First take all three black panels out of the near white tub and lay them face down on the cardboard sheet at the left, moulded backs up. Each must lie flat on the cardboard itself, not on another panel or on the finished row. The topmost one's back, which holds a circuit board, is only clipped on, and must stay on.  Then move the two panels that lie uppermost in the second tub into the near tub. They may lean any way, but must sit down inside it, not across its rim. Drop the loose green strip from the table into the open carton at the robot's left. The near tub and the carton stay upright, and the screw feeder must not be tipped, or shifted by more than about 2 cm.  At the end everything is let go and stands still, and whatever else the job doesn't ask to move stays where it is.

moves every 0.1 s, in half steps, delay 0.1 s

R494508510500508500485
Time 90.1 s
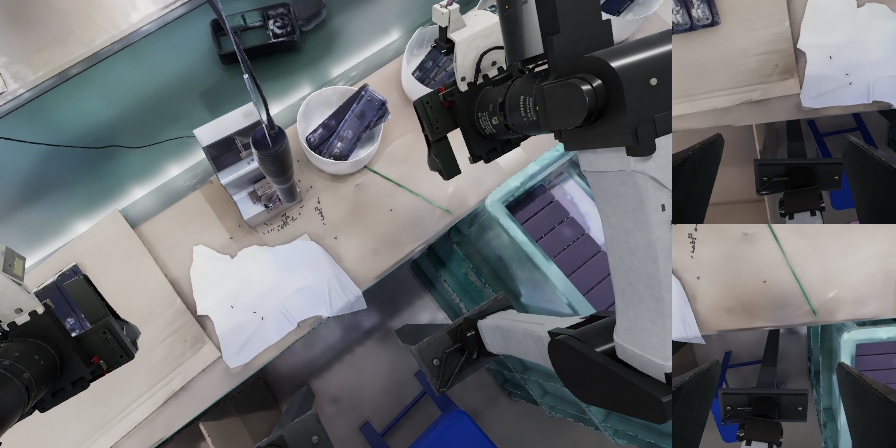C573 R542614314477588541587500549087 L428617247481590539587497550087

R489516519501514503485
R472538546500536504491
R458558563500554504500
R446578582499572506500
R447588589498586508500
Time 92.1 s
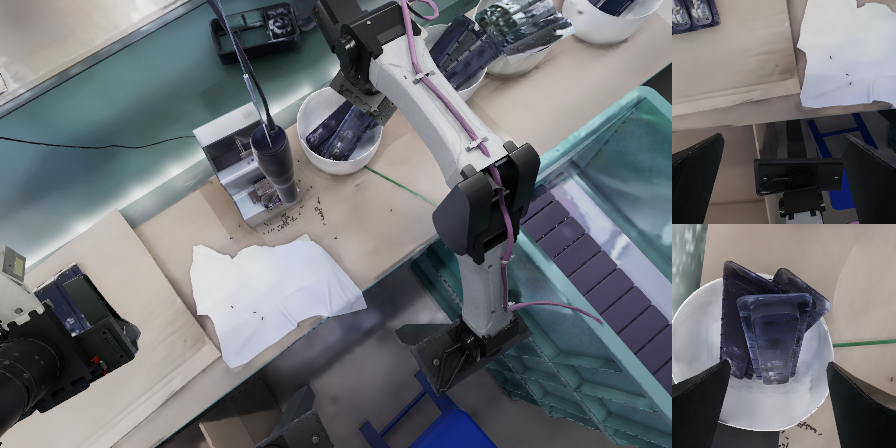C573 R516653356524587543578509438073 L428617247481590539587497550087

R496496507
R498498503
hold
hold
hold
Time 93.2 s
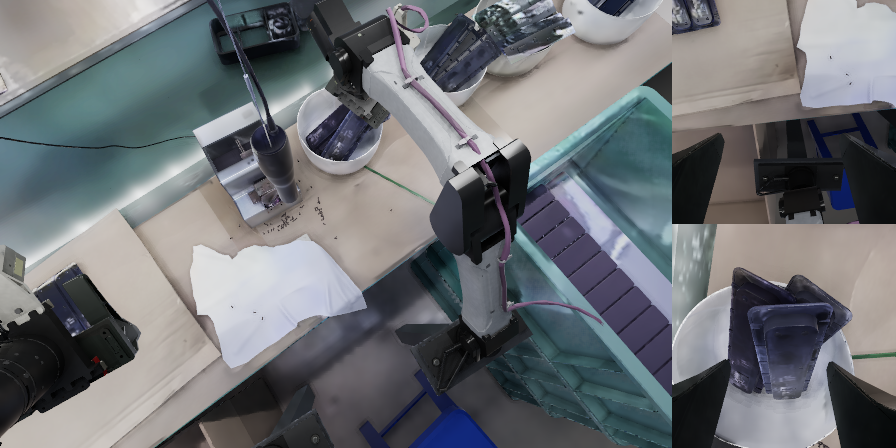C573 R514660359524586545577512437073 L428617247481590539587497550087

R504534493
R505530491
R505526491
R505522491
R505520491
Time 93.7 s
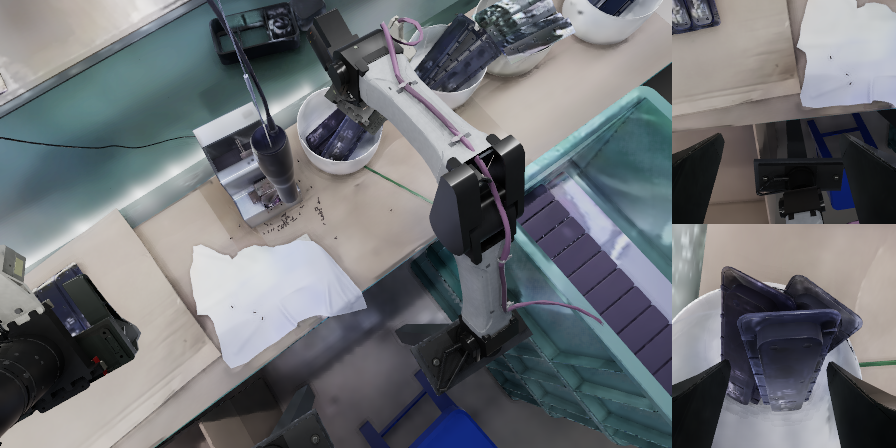C573 R514665359524586546577512437073 L428617247481590539587497550087

R505520491
R505520491
R505520491
R505518491
R506516490
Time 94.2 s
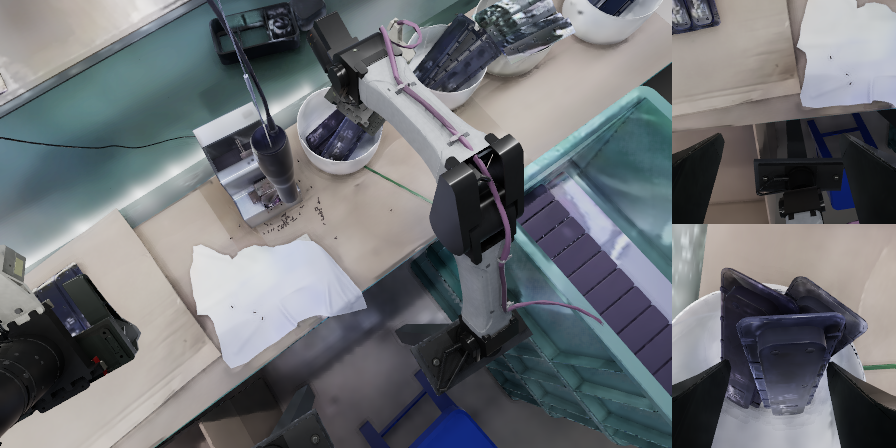C573 R513666360524586546577512437073 L428617247481590539587497550087

R505514491
R505514491
R505514491
R504510493
R500504496
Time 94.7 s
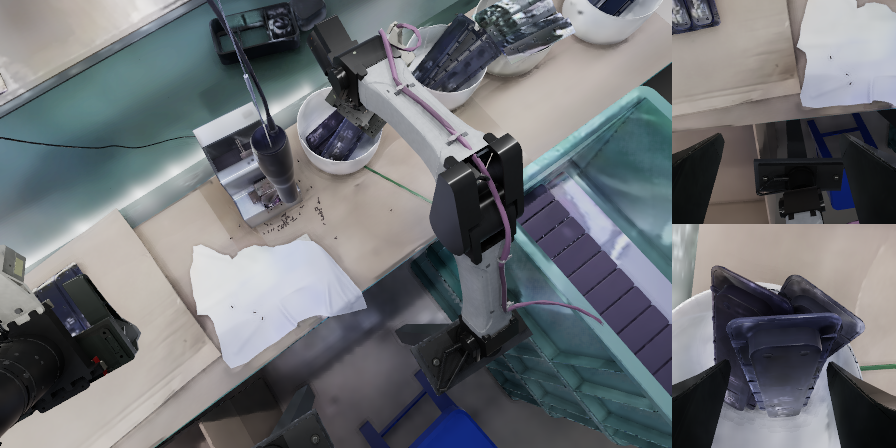C573 R514668359525586545577510437073 L428617247481590539587497550087

R501500498
hold
hold
hold
hold
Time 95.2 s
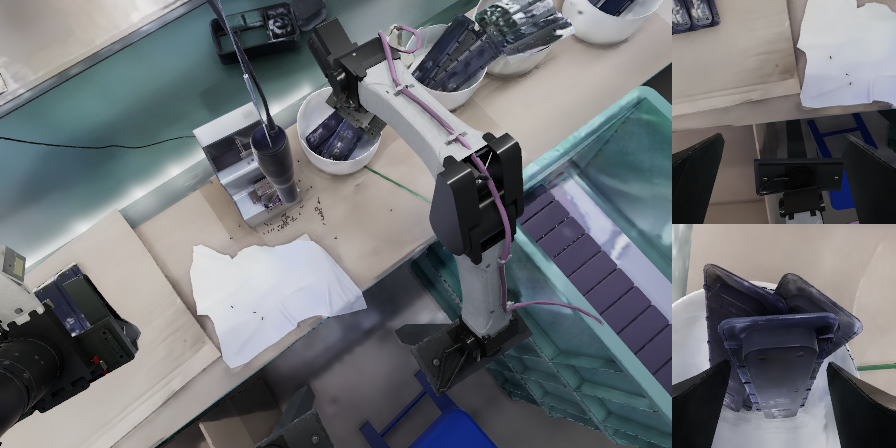C573 R514668358525586544577510437073 L428617247481590539587497550087

R500496500502500501472
R500496500502500501472
R500496500502500501484
R503496499500500500490
R502494501500500500490
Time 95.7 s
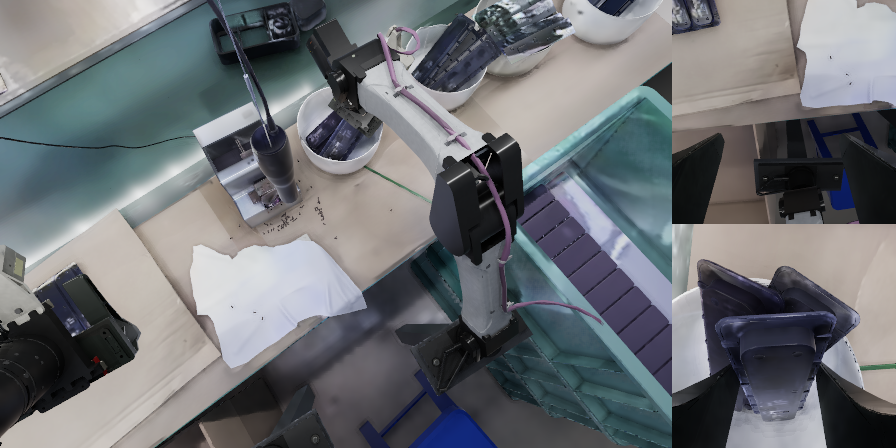C573 R514669358525586544577510437056 L428617247481590539587497550087

R502494501500500500490
R502494501
R502494501
R504486505
R506476510
R503464518
R502458524
R503454530
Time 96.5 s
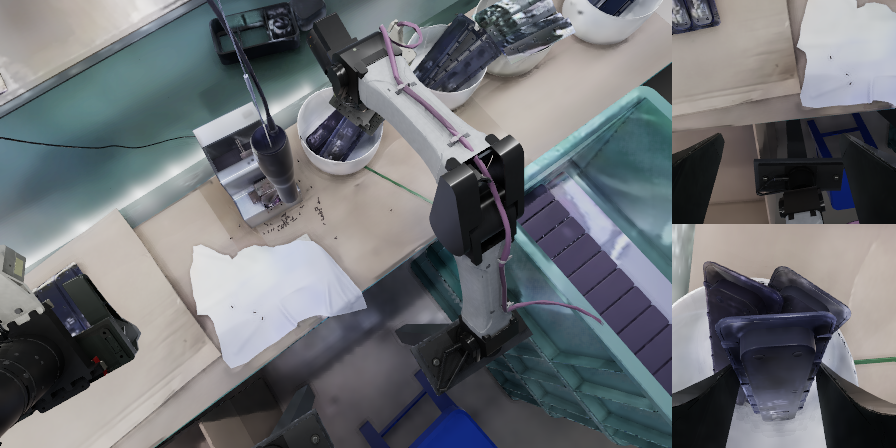C573 R514664358525586544577510437056 L428617247481590539587497550087

R508454533
R510450534502500501490
R507442532
R504430528510498506490
R501420526517498510490
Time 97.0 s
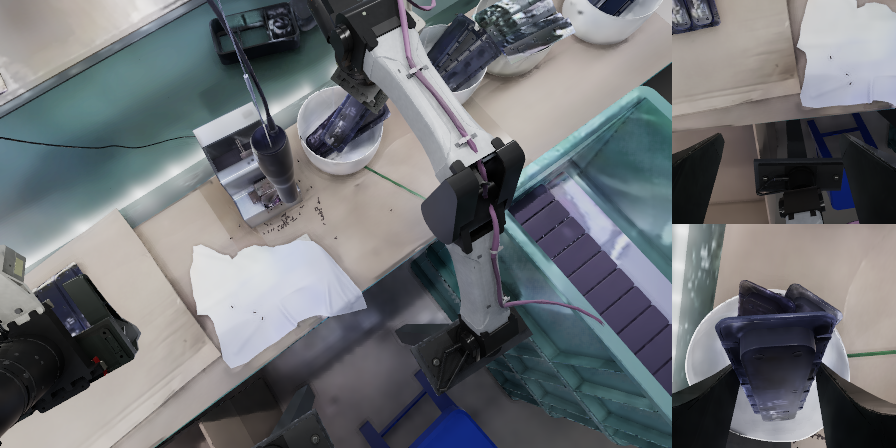C573 R515649362524585547577512437056 L428617247481590539587497550087

R503434518514498508490
R503444514512500507490
R503472514507500504490
R504496512
R506508510
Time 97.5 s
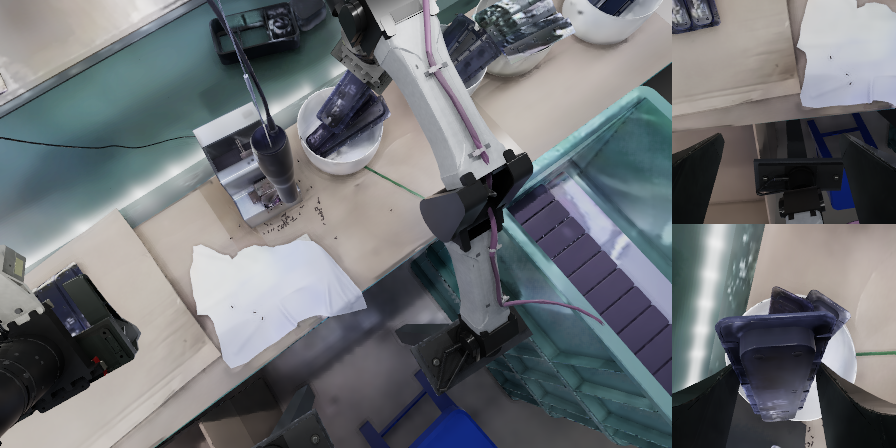C573 R515637363520582554577521439056 L428617247481590539587497550087

R506514510
R506514510
R504514509
R500512507
R499504506
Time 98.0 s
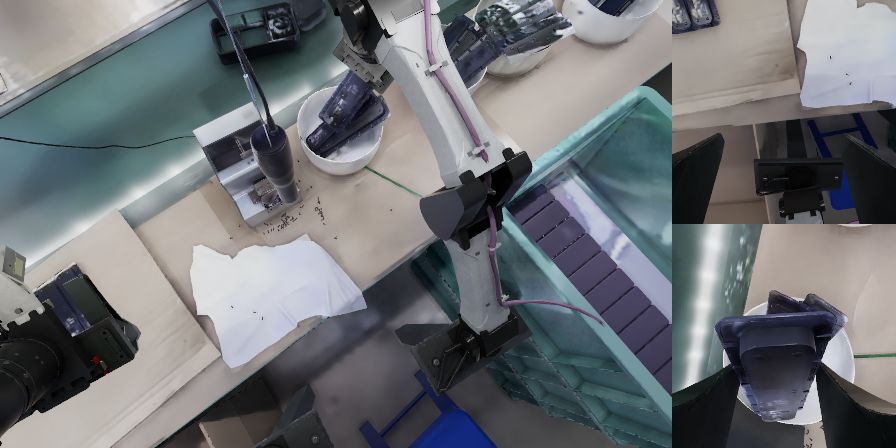C573 R516640364522583552577519439056 L428617247481590539587497550087

R498494503
R499494502
R497496501
hold
hold
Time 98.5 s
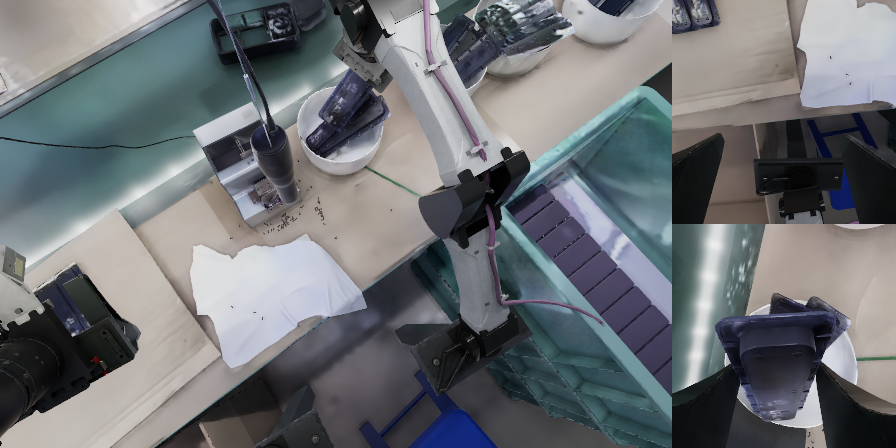C573 R515639365521582553577520439056 L428617247481590539587497550087

hold
R501502482496500502490 L510504506502508501491
R503504464492498505490 L523508512504514500491
R508504416483496513490 L555522528511534502493
R511484376481494524490 L586524544519552504500
R513474345478494533490 L615526552524570503500
R510482331475496538490 L627530557527578502500
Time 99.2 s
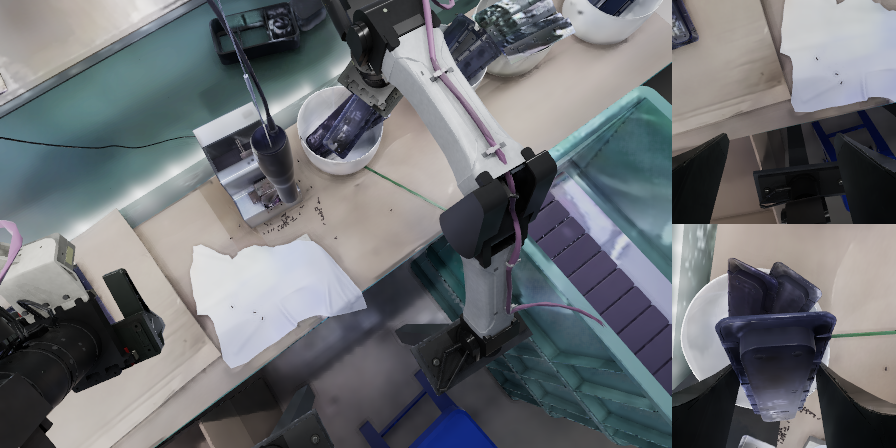C573 R518645349515590541578514439056 L439623254488588547595496530079

R503510334473496537490 L632536560527584502500
R499536341470496535490 L633540558525586501500
R494538369474496529490 L631538554526586499500
R492528393478496524490 L629534553526586499500
R490514427488498521490 L633532558533572503500
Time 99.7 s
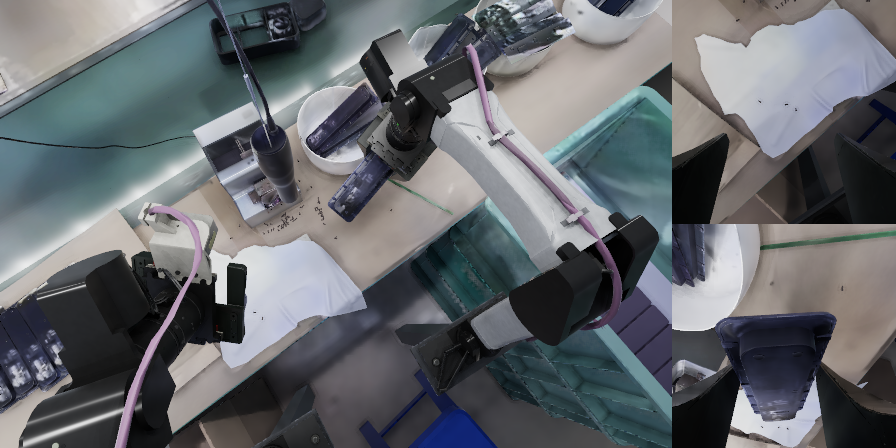C573 R522652321499597524577516438056 L463633268517579559597497476079

R492506444491498515490 L640534562542560508500
R491500460495500513490 L643536557543548509500
R492500467497500510490 L636538553542538511500
R493498473498500508490 L619538550539530512500
R494496475498500508490 L605538546535524512500
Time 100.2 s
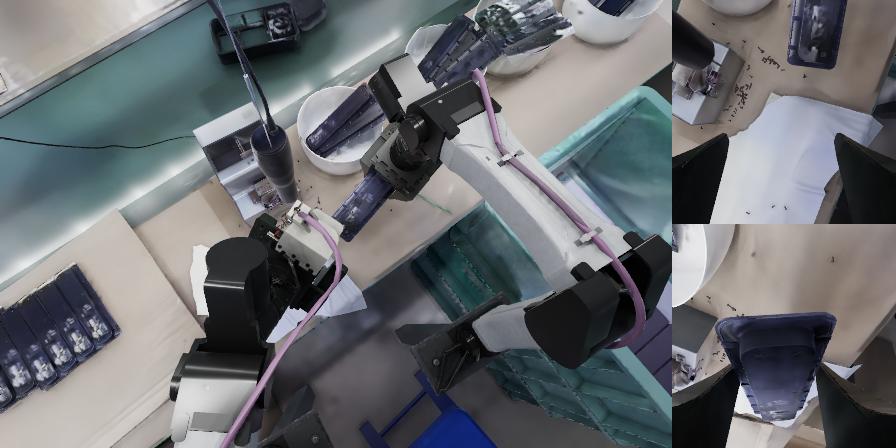C573 R522654316494598519576517437056 L494639284538557573580519444079

R494496478500500507490 L571536533522516511500
R495494481500500507490 L547534523513510510500
R496492484 L519520511509504508500
R496492484 L507508504506502506500
R496494484 L502504501
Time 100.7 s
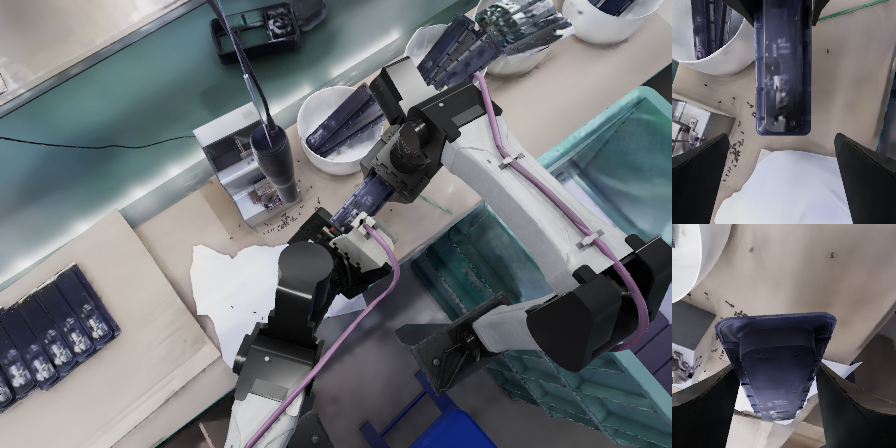C573 R522654315493598519576518438056 L504644289541551576575528440079

R496494488
R495498492
R496500495 L504500500
R496502495
hold
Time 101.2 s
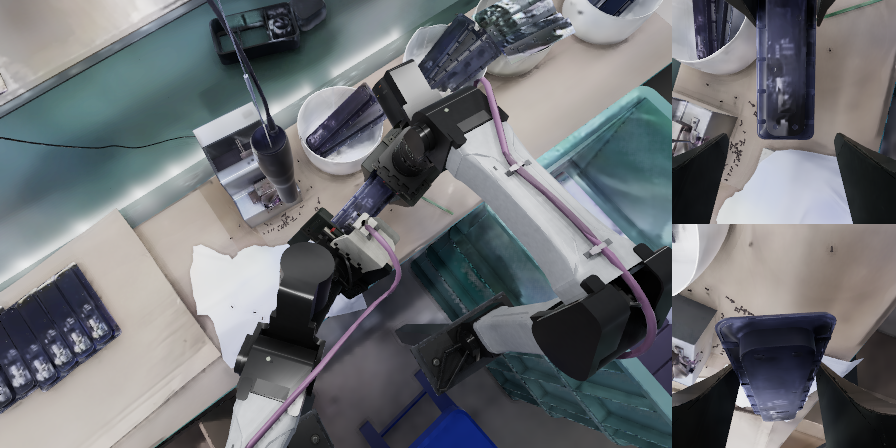C573 R521653313491598519575519437056 L504644289541551576575529440079

hold
hold
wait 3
L500514507
L502526515
L504542521
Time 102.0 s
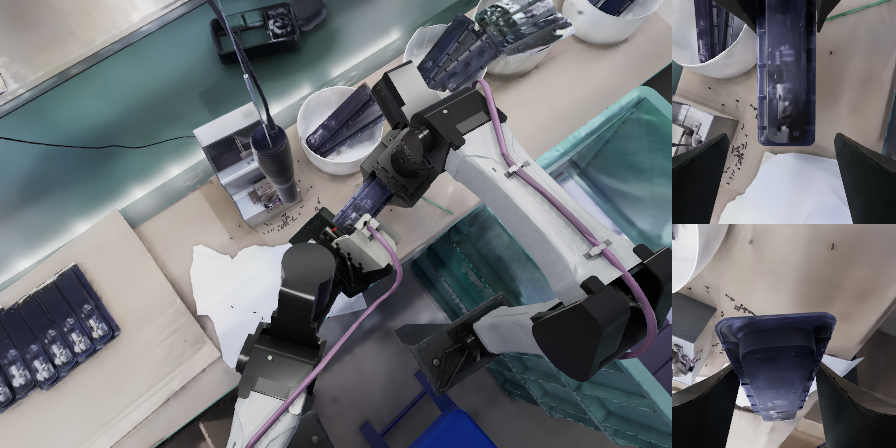C573 R521653313491598519575519437056 L505646291541549577575530441079

L504550525
L501544522
L500536516
L498524511
L497516510
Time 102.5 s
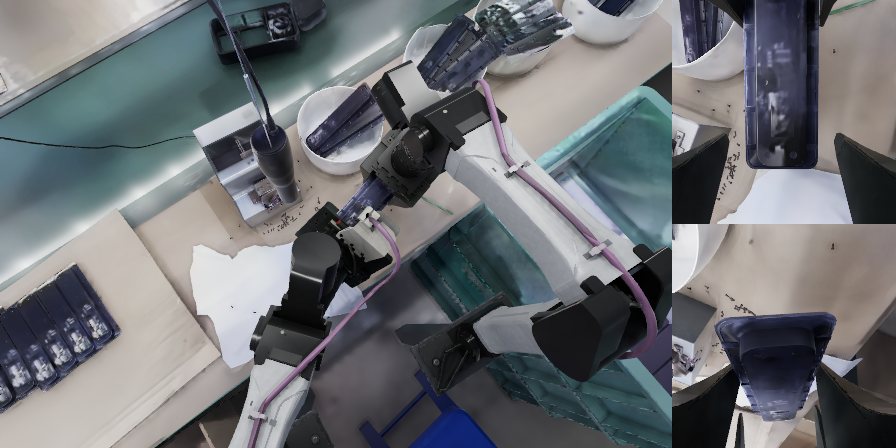C573 R521653313491598519575519437056 L506654295541550576574530440079

L496512507
L497510505
L497510505
L497508505
L496508502
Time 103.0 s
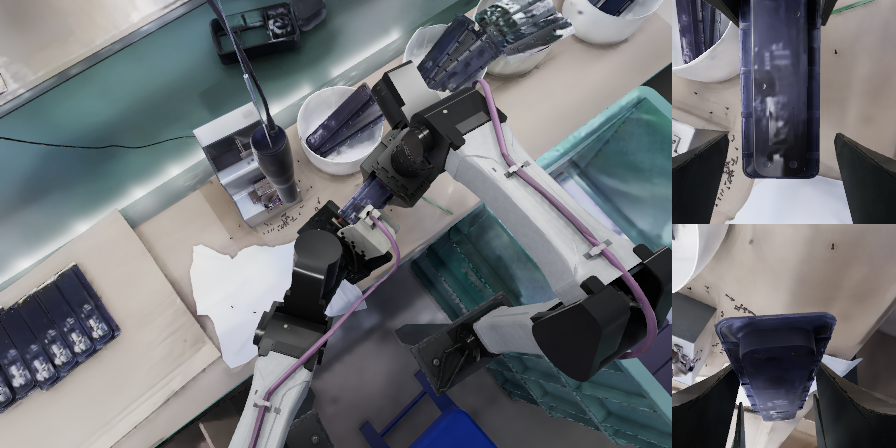C573 R521653313491598519575519437056 L506656296541550576574530440079

L497504501
hold
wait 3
L498496499
L498492499
L498492499
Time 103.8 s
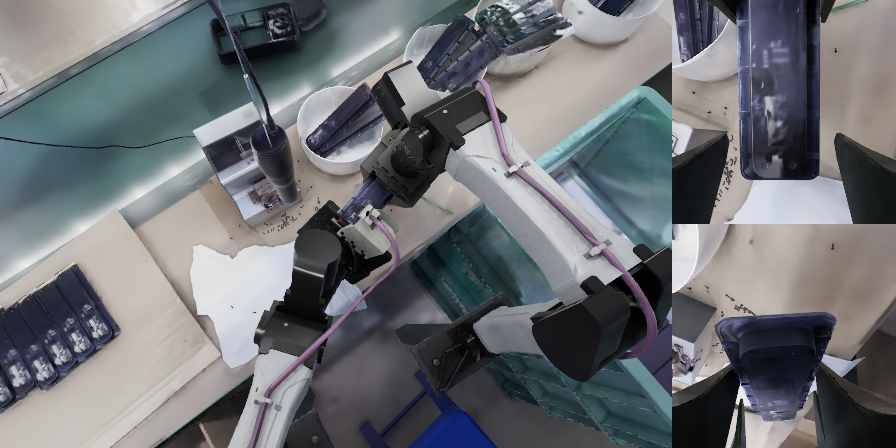C573 R521653313491598519575519437056 L506657296541551576574530440079

L498492499
L498492499
L498490499
L498490499
L500488500
L501486503
L501486503
L501486503
L501486503
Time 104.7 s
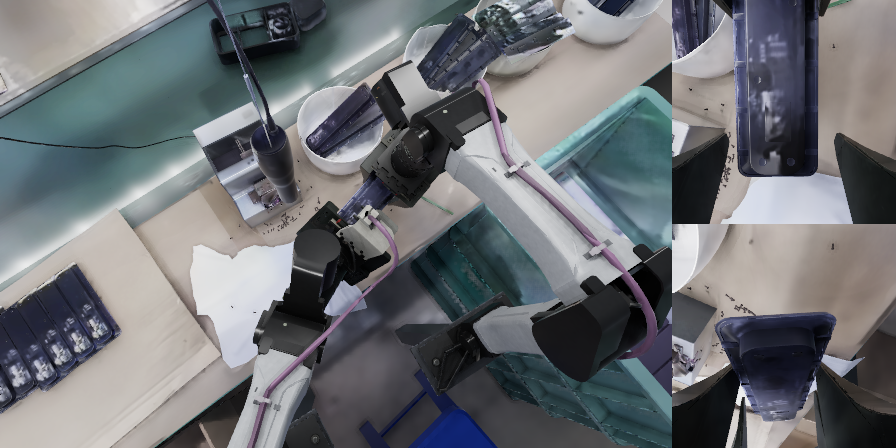C573 R521653313491598519575519437056 L506657296541552575574529439079

L501488503
L501492503
L501494503
L501494503
L501494503
L501496503
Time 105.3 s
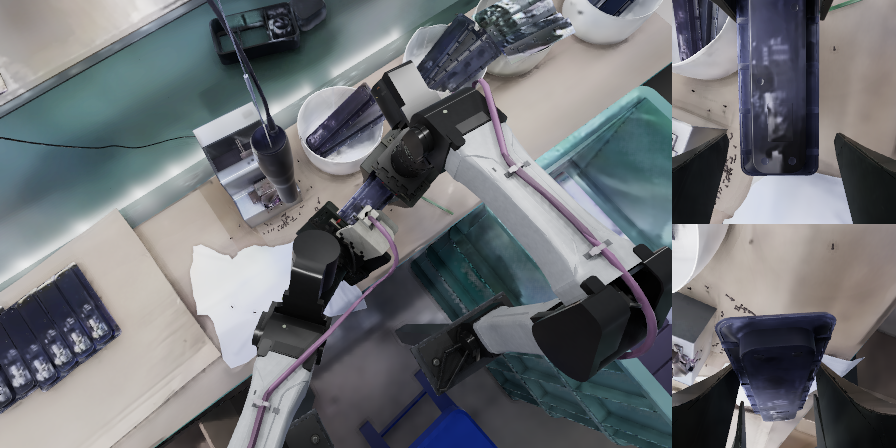C573 R521653313491598519575519437056 L506656296541551576574529440079

hold
hold
L502498501499500497464
L501498503499500497464
L502500501499500497480
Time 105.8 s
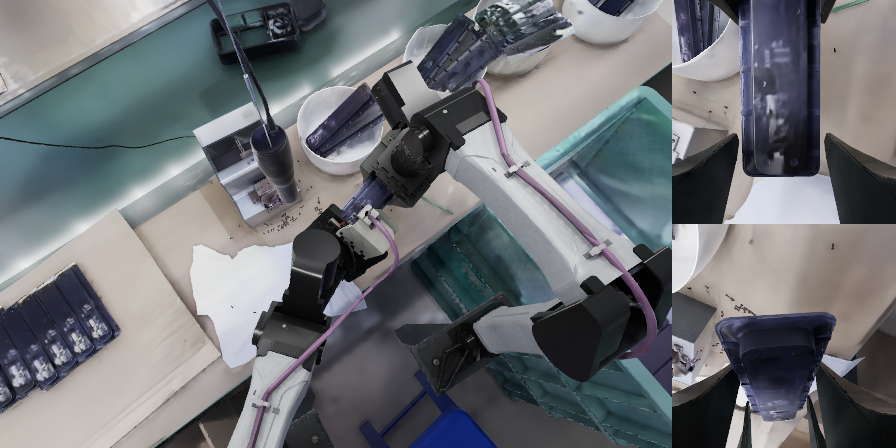C573 R521653313491598519575519437056 L506656296541551576574529440055

L500500500498500499489
L500500500498500499489
L502500501500500500489
hold
hold
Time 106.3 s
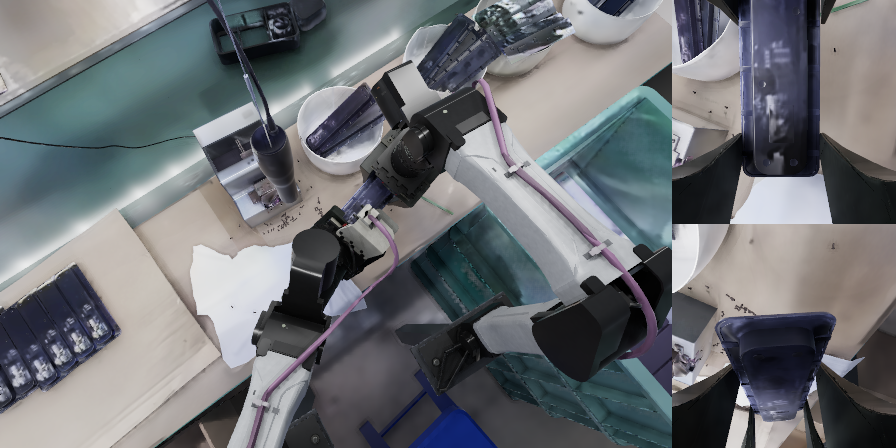C573 R521653313491598519575519437056 L506656296541551576574529440055

hold
hold
R500500500500500500522
R500500500500500500522
R502500501500500500516
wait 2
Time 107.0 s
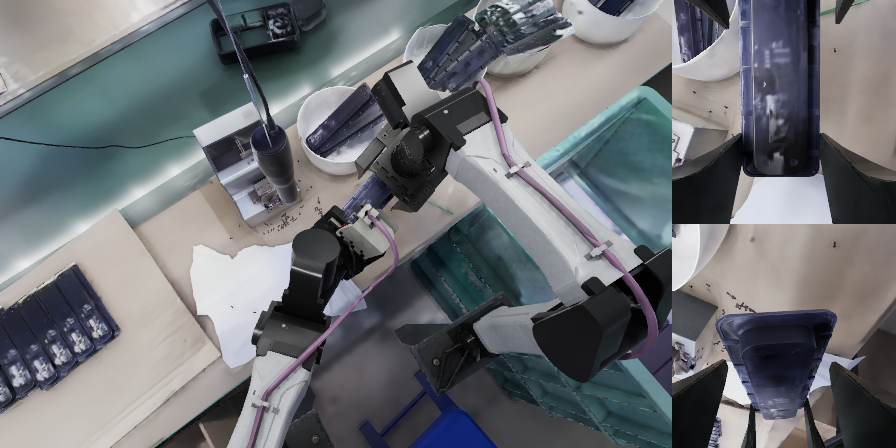C573 R521653313490598519575520437077 L506656296541551576574529440055

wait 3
R505486496
R507472492
R510446492
R508422502
R496418537515502495500 L492502486
R489430561519502488500 L487504471
R480454612527504470500 L470504429496498500490
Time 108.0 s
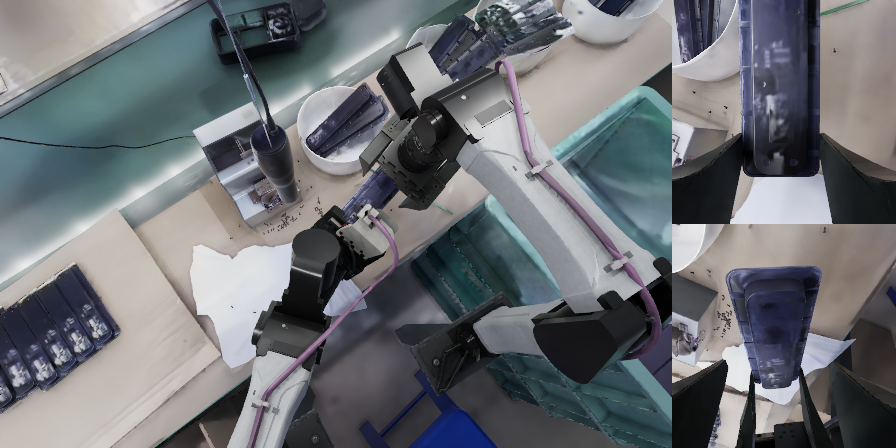C573 R522642312491598520576519438077 L506656296542551576574529440055

R474480641529506452500 L452504390489496498490
R474506657538506441500 L436494362471490494490
R480520658544510433500 L430480356457484491490
R492534646551512426500 L423474368452482487490
R497544642558514423500 L419460394458482484490
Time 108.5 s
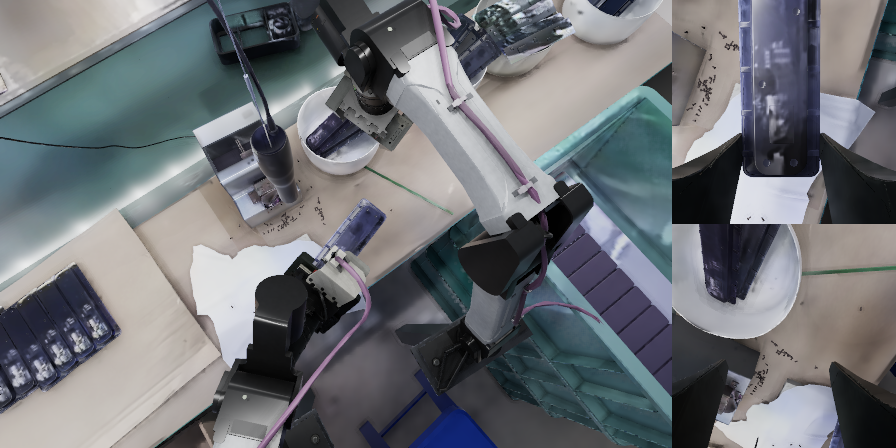C573 R512640341521589541581508442077 L491655267535569563580513442055

R501550631558514423500 L405462432474470485490
R500546628558514425500 L399478451485462486490
R507530602550512439500 L383502474495450492490
R511516576540510452500 L372518489502440497490
R512494547529508471500 L362532501505434499490
